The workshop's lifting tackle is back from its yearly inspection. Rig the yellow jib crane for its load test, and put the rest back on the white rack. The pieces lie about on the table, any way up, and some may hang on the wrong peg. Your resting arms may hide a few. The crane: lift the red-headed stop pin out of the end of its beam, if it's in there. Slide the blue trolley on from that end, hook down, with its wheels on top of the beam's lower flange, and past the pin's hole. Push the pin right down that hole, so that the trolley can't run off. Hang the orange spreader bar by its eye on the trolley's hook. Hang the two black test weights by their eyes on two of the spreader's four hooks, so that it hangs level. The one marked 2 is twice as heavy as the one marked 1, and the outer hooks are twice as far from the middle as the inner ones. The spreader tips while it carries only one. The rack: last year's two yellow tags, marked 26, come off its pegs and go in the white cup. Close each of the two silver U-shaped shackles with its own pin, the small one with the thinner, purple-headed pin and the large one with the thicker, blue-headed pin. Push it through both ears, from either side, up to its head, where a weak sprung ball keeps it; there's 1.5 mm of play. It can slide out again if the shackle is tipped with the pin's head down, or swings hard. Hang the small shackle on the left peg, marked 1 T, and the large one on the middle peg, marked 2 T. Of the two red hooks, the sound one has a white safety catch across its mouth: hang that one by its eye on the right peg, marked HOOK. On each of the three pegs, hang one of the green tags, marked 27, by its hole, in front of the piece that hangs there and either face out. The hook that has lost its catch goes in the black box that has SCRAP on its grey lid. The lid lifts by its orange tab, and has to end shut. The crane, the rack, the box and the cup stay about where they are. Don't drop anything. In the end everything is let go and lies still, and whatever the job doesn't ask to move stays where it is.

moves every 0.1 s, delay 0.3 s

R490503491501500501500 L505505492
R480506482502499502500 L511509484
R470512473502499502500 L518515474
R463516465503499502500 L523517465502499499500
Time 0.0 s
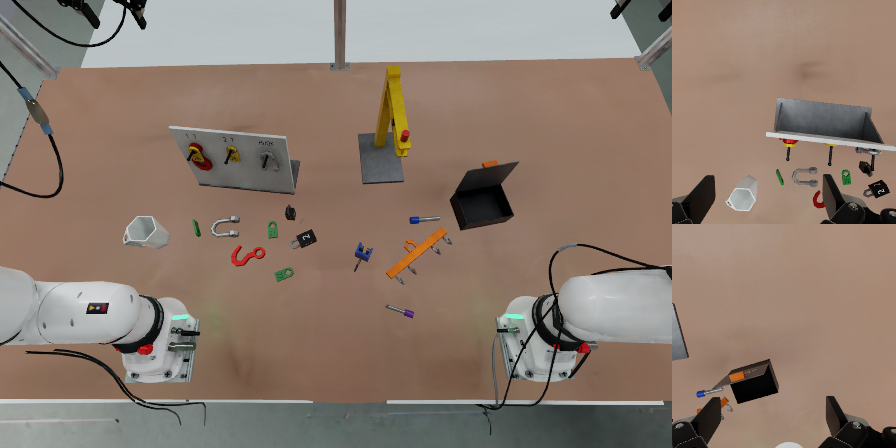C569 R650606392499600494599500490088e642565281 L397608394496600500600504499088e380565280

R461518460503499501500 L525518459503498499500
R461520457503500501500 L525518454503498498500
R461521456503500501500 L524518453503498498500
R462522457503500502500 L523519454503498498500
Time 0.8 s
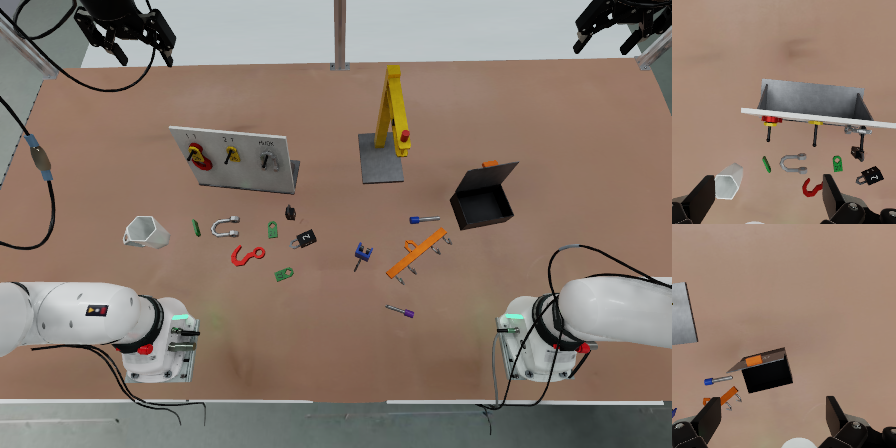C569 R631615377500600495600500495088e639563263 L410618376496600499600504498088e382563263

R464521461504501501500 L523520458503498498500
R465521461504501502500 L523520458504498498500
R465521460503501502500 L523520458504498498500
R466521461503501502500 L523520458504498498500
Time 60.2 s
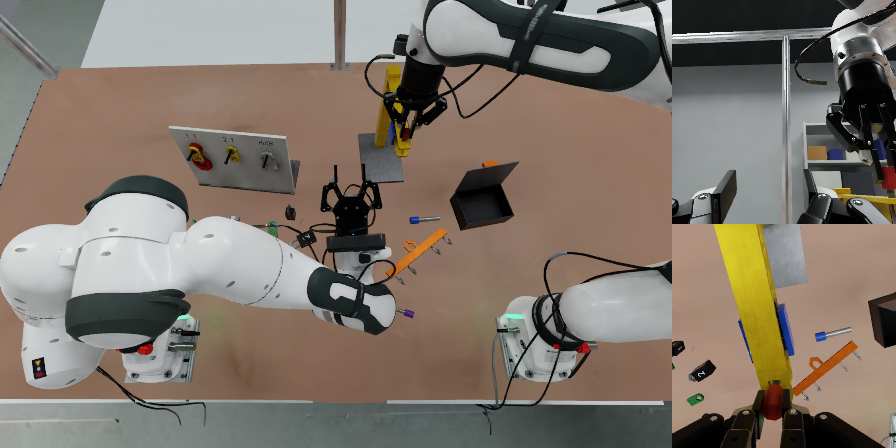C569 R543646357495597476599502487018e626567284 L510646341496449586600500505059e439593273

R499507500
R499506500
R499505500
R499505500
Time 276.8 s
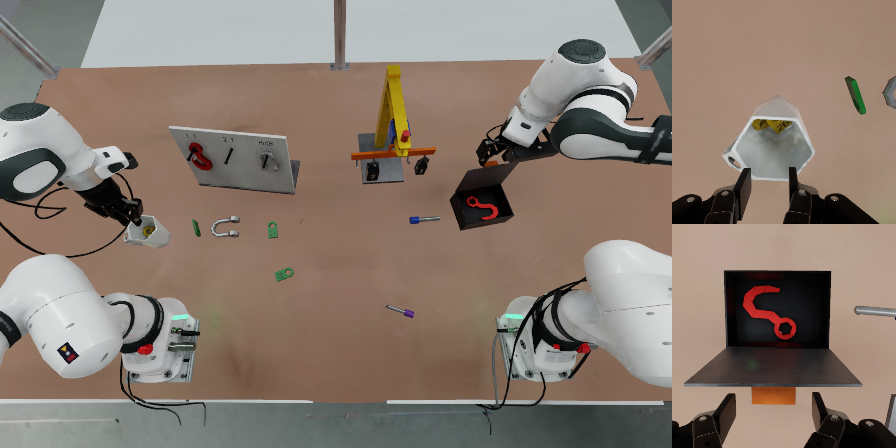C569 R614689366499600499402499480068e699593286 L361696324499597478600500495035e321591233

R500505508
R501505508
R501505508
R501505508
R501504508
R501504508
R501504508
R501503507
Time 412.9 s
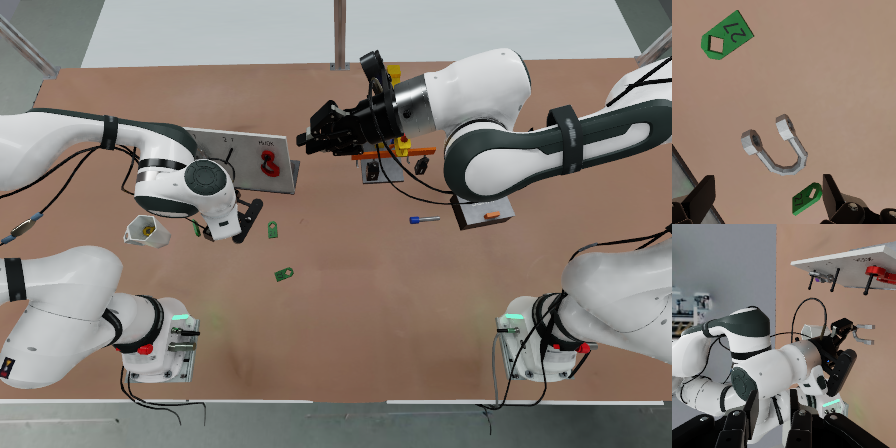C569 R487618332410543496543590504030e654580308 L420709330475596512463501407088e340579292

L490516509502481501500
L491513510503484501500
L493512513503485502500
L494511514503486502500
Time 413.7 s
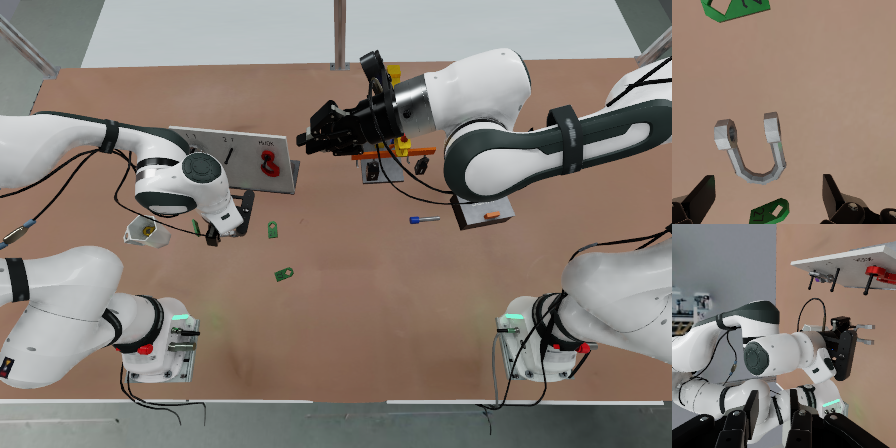C569 R487618332410543496543590504030e654580308 L414717328475597499492497400088e343577293

L497504519505491502500
L497503518505493503500
L498502518505495503500
L498501518505496503500
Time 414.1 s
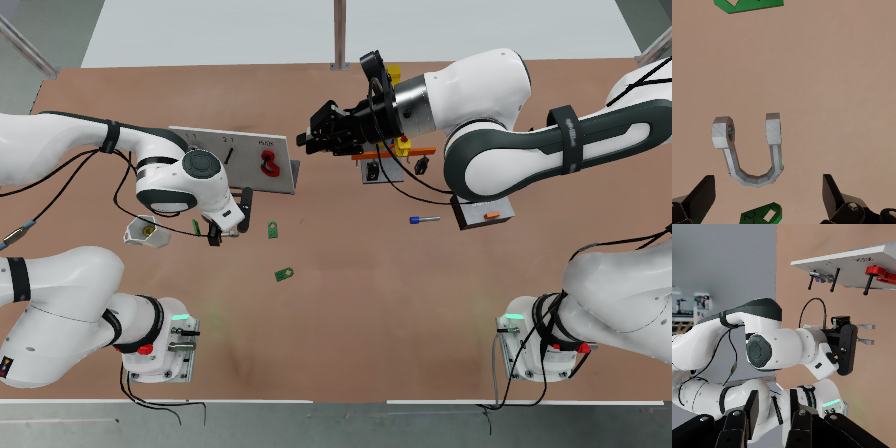C569 R487618332410543496543590504030e654580308 L413719328476597496501496400088e344577294

L498501518505496503500
L498501518505496503500
L498501517505496503500
L498501517505496503500
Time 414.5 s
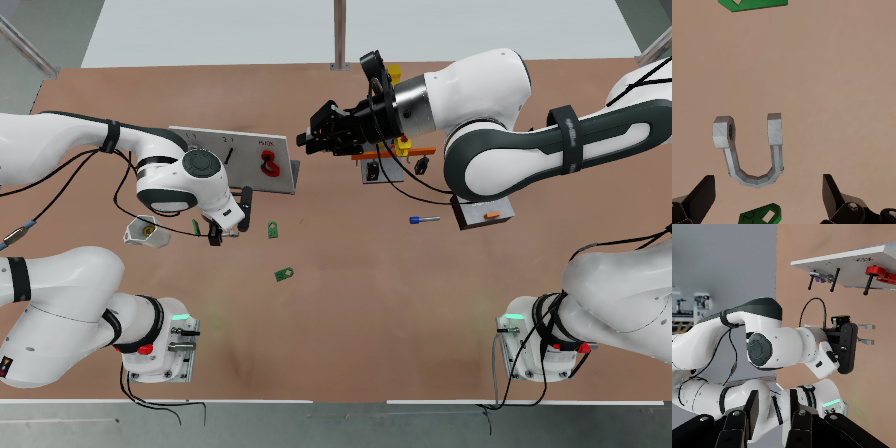C569 R487618332410543496543590504030e654580308 L413719328476597495501495400088e345577294

L498501517505496503500
L497501518505496503500
L497501518505496503500
L496501516505496503500
L496501513504497503500
L496501512504497503500
L497501512504497503500
L497501512504497502500
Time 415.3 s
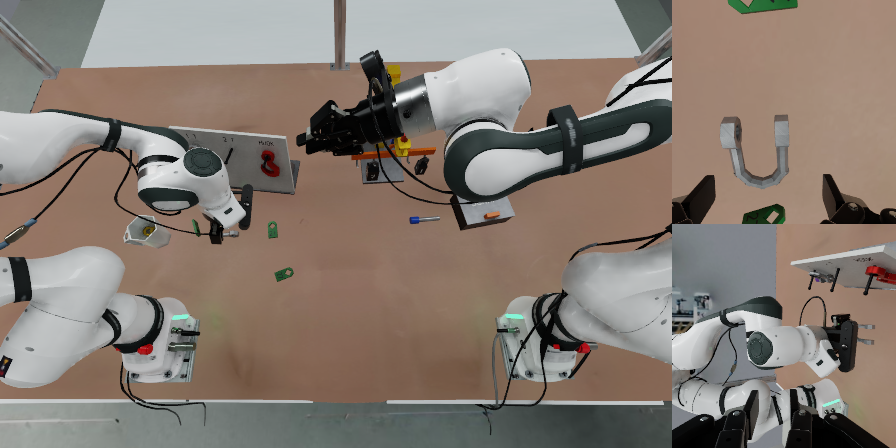C569 R487618332410543496543590504030e654580308 L413719329476597496503497400088e346577294

L497501512503498502500e512495500
L496501512503498502500
L496501511503498502500
L496501511503498502500
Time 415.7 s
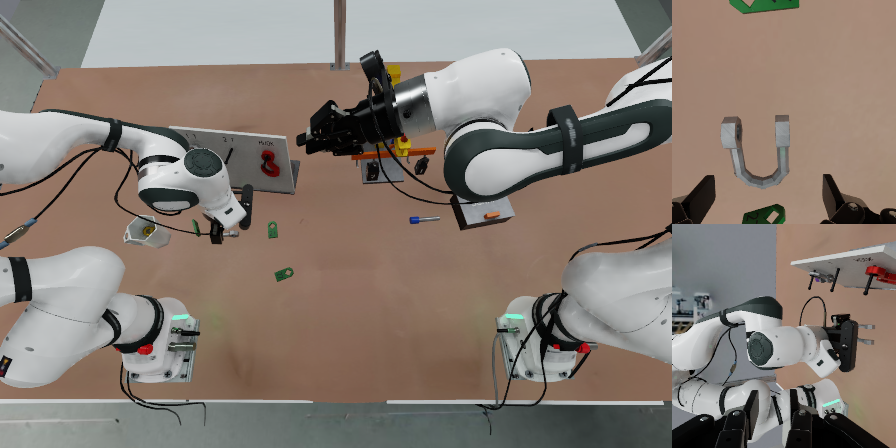C569 R487618332410543496543590504030e654580308 L413719330476597496504497400088e347576294

L496501511503498502500
L496501511503498502500
L496501511503498502500
L497501511503498502500
L498501508503499502500
L498500505502500502500
L499500503
L499500502
hold
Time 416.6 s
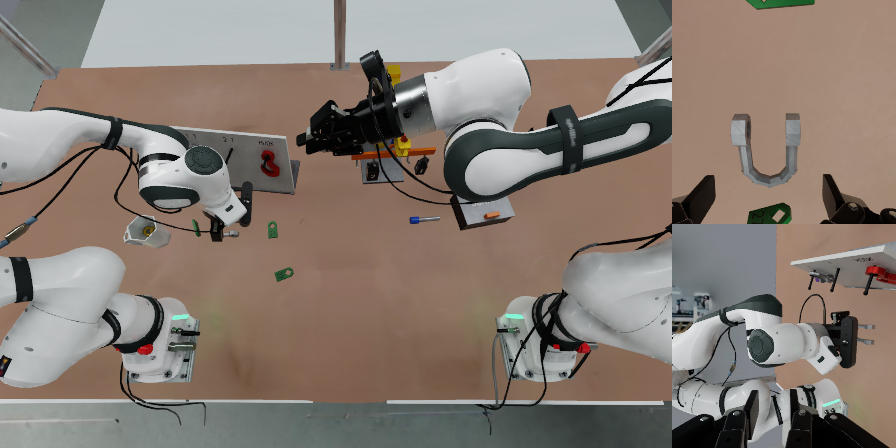C569 R487618332410543496543590504030e654580308 L413719332475597497505499400088e348576294

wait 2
L498507501
L497513501501500501500
L496519501
L495520503502501502500
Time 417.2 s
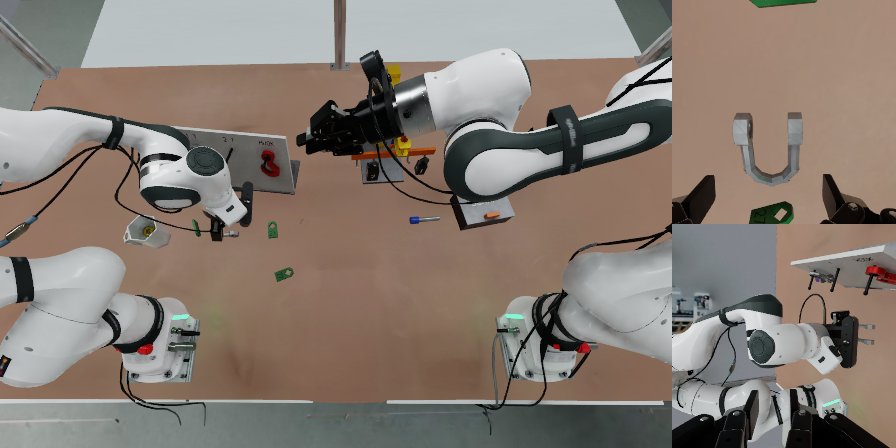C569 R487618332410543496543590504030e654580308 L413719332474597498505499400088e349575295

L495519505503501503500
L496513505503502502500
L496511505503502501500
L496510505503502501500
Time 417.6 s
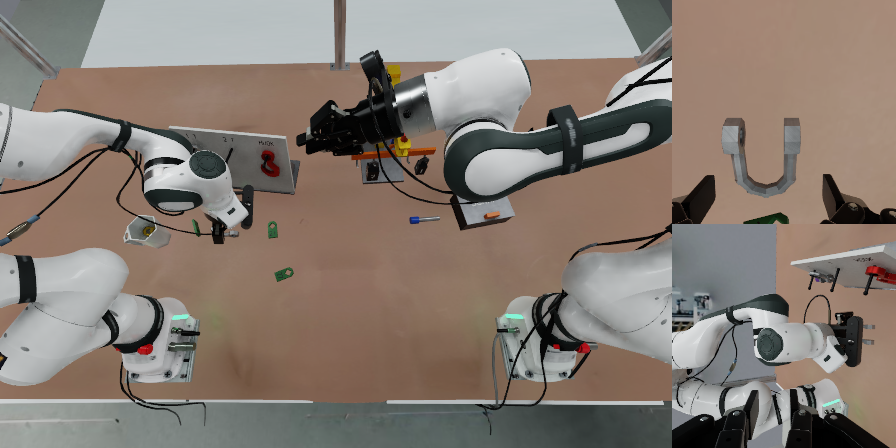C569 R487618332410543496543590504030e654580308 L412725331474596496507498400088e353575297

L495510504
L497509503
L498508502e494507509
L498508502e493508509
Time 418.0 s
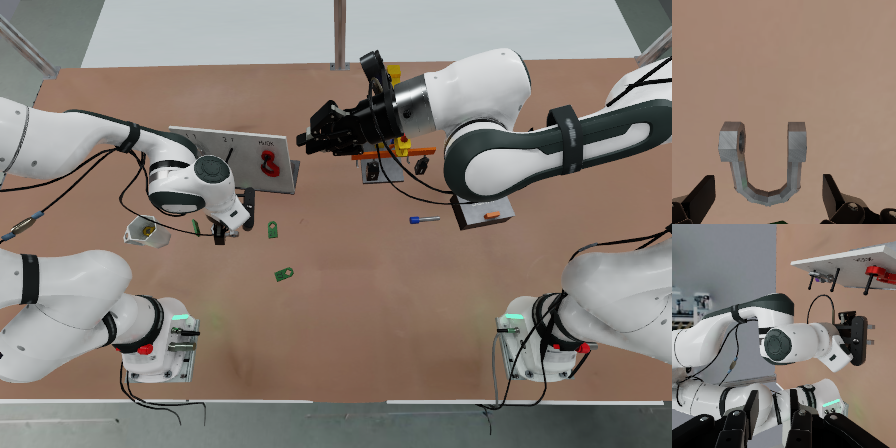C569 R487618332410543496543590504030e654580308 L411728332472596497507499400088e356576299

L499508501
L500507500
L502506499
L504505499
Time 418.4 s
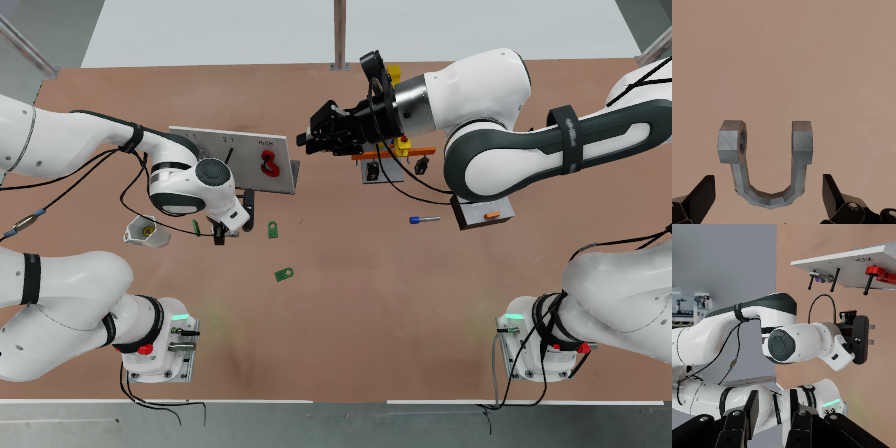C569 R487618332410543496543590504030e654580308 L409730332471596499507500400088e357576301

L504504499
L504504499
L504504499
L504504499
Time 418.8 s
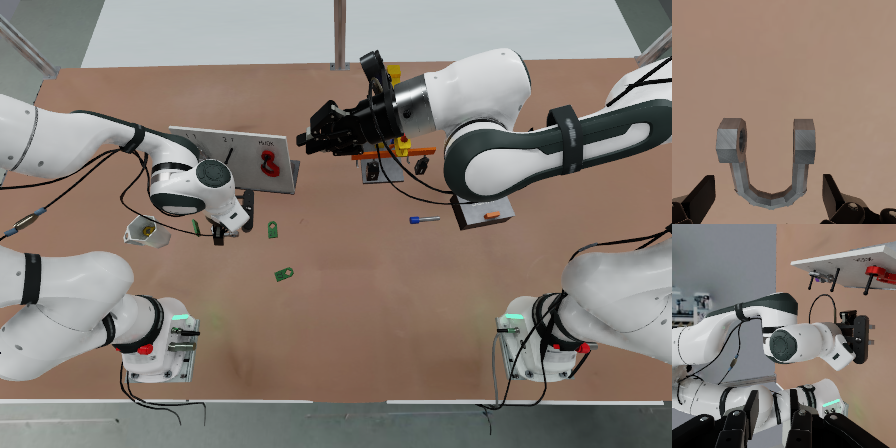C569 R487618332410543496543590504030e654580308 L409730332471596499506501400088e357576301

L504504499
L504504499
L504504499
L504504497
L504503496499500497500
L504503495498500498500
L503502496
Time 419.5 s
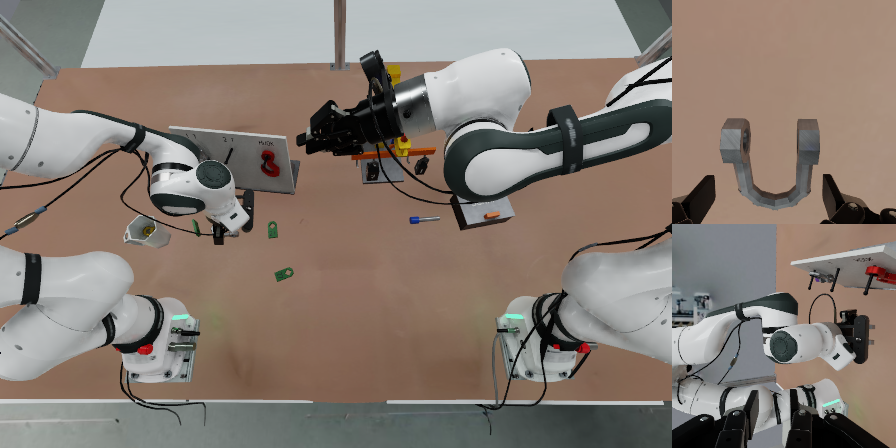C569 R487618332410543496543590504030e654580308 L409730333470596500505502400088e357576301

L501502497
L501502497
L501501498
L501501498
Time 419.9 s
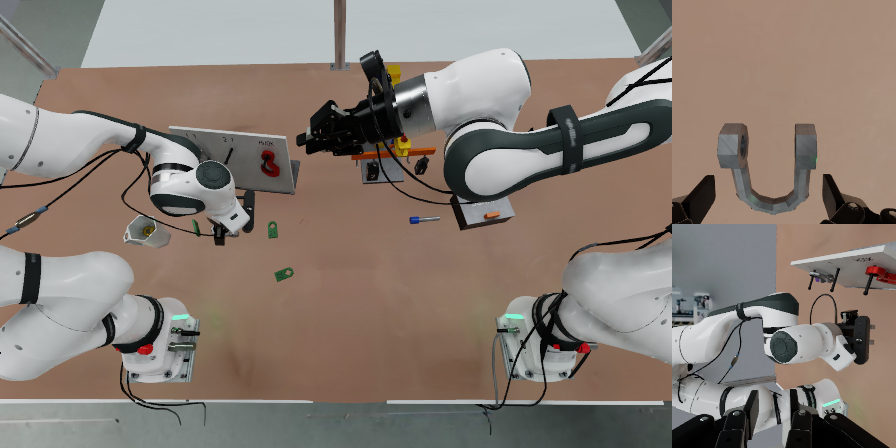C569 R487618332410543496543590504030e654580308 L410731333472596500505502400088e356577302

L501501498
L501501498
L501501498
L501501498
L500501498
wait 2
L498500500
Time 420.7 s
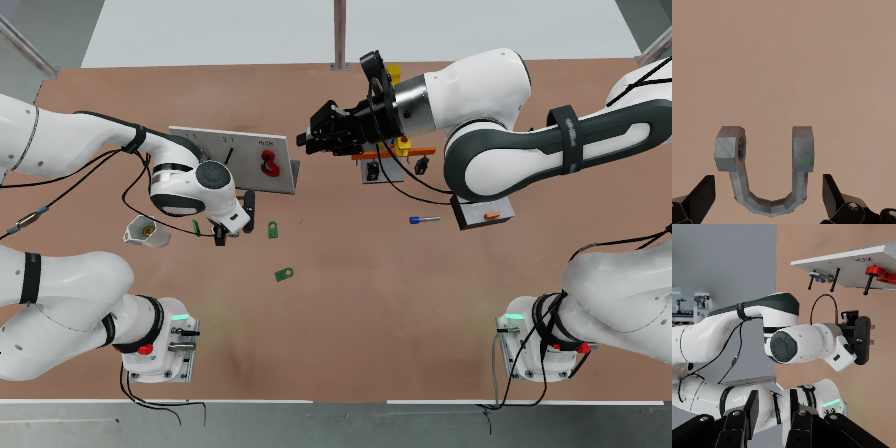C569 R487618331410543496543590504030e654580308 L410731332472596499505501400088e356578303

L498500500
L498499500
L497499501500500500460
L497499501500500500460
L497495501500500500460
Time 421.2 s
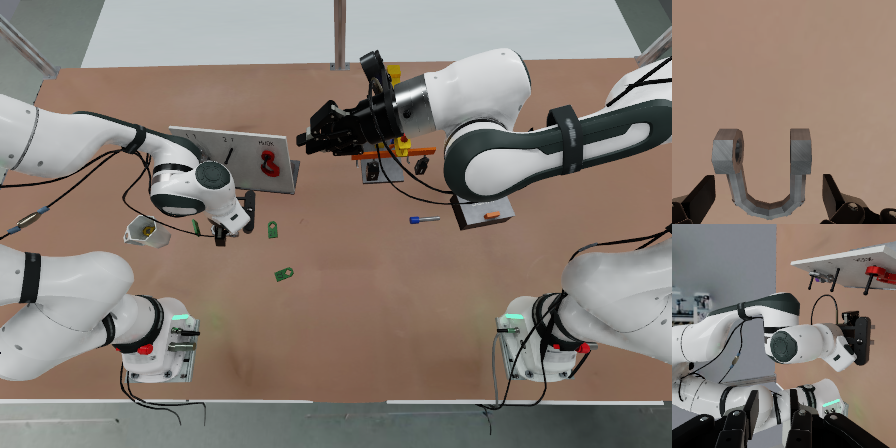C569 R487618331410543496543590504030e654580308 L410731332473596499505501400088e355578303

L498491500500500500460
L498481500500500500460
L498472498499500501460
L496470494498500501460
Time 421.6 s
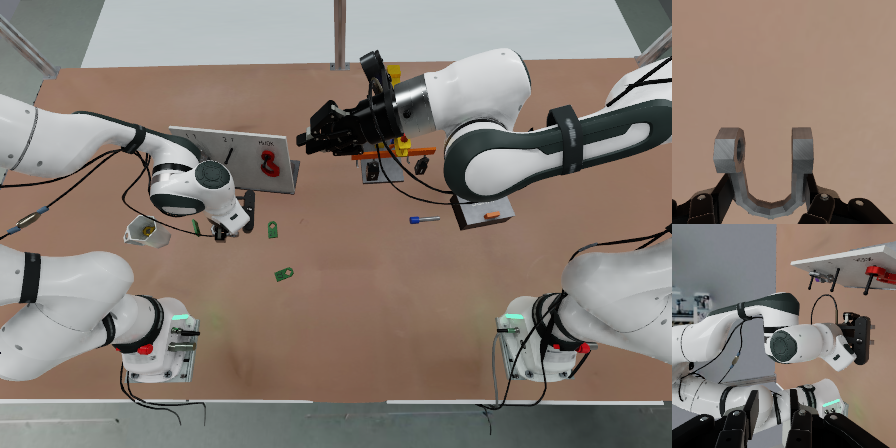C569 R487618331410543496543590504030e654580308 L410731332473596499505501400060e355578302

L494472491497500502490
L493483489497501502490
L494492486496501501490
L496498484495501501490e496499495
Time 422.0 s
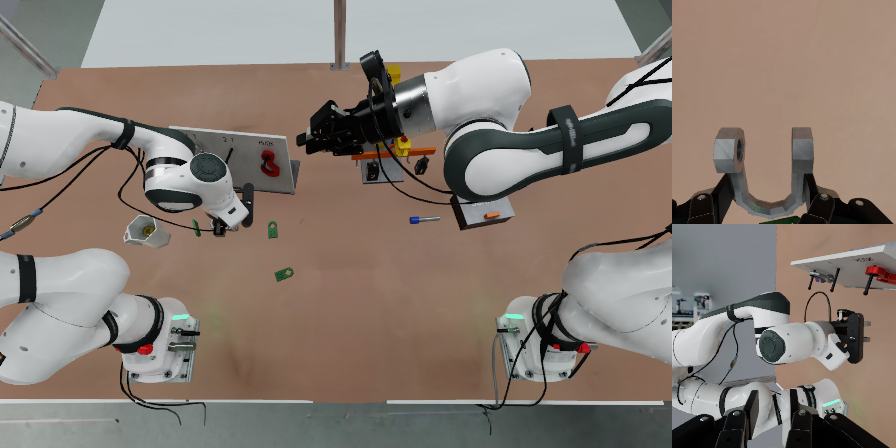C569 R487618331410543496543590504030e654580308 L411722336474596502506504400060e352576297

L497500484495500501490
L498500484495500501490
L498500485495500501490
L498500485495501501490
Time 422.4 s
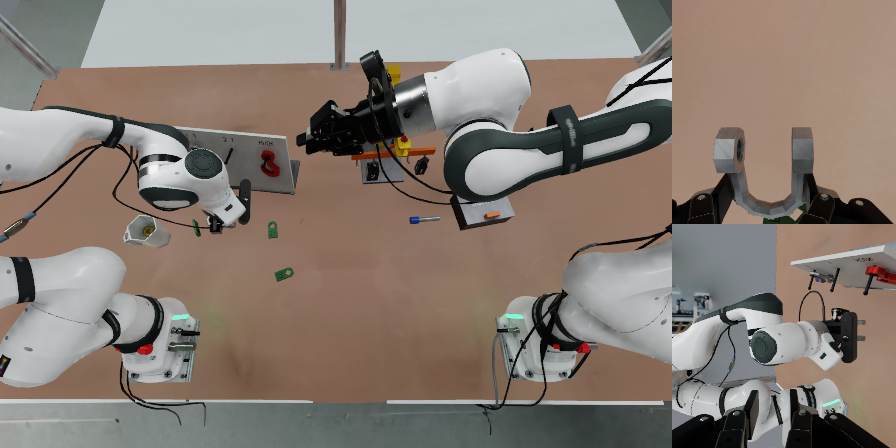C569 R487618331410543496543590504030e654580308 L410720336473596503506505400060e350575294

L498500485495501501490
L498500486495501501490
L497500486495500501490
L497500486495500501490
L497500486496500501490
L498500486496500501490
L498500486496500501490
L498500486496500501490
R496510494498500499522 L498500486496500501490
R492520489495500498522 L498500486496500501490
R493534487493500495521 L497500488496501501490
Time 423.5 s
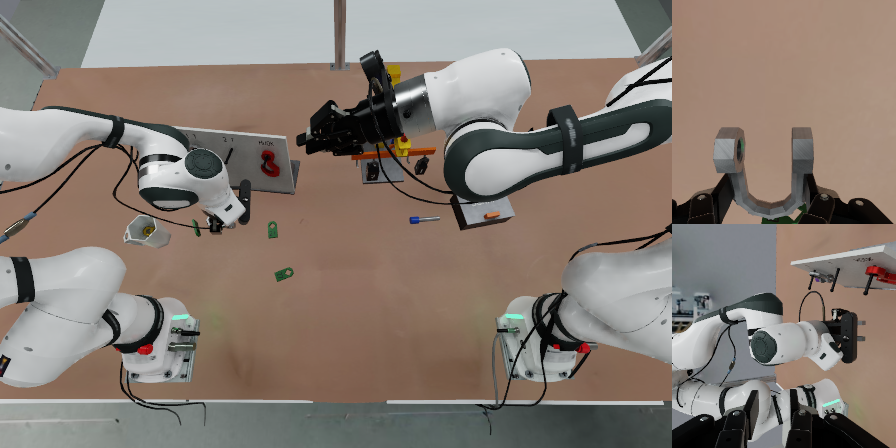C569 R487618331410543496543590504030e654580308 L410720336473596503506504400060e349575294

R495544487491502492509 L497500492497501501490
R498549488490503490500 L497500496
R500538492492503492500 L498500498
R502539492493504491500
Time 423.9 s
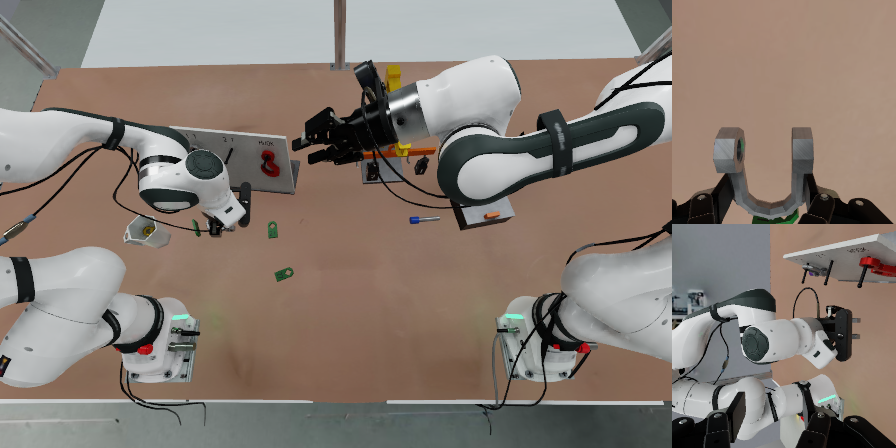C569 R485625329412546493546589501052e651580309 L410720333473596500505501400060e349575294

R504543492492504490500
R505550490491505488500
R504541492493504490500
R506541492493505490500
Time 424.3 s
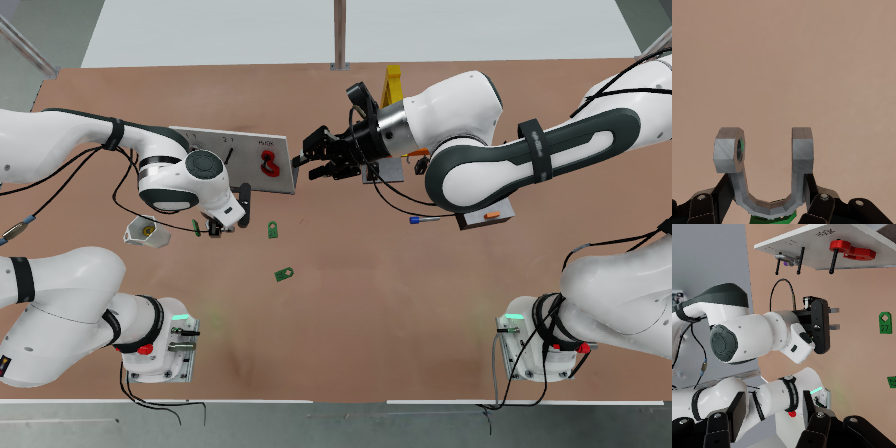C569 R485636327415552491553585494052e648580310 L410721332473596500505501400060e349575294

R508544491493505489500
R510550490492506488500
R509541491494505490500
R510542491494505489500
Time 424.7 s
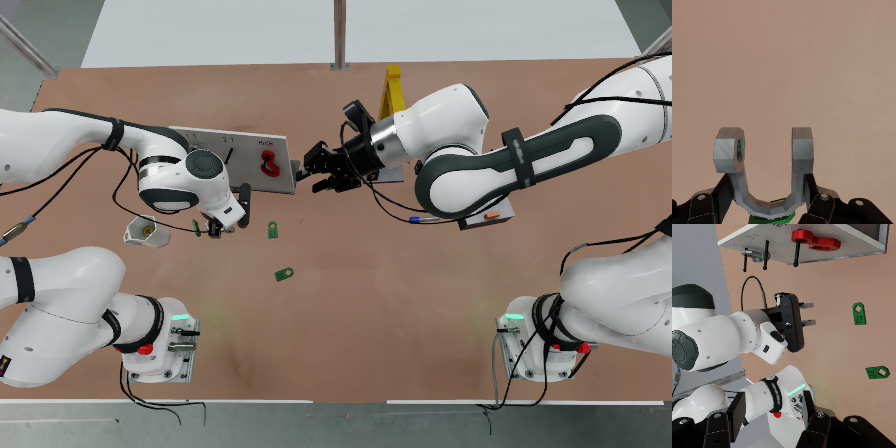C569 R486647325420559489560579487052e644580310 L410720332473596499505500400060e349575294

R513544491493506488500
R515550491492507486500
R513540492494506489500
R515541492495506489500
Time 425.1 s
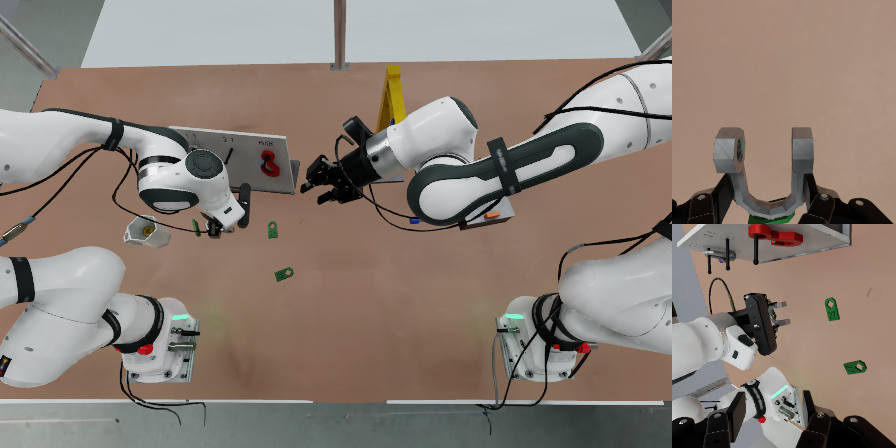C569 R487657324424564488565574481052e641579309 L410720332473596499505500400060e349575294

R518543491494507488500
R522549491493508486500
R519540492495507488500
R521540492495507487500
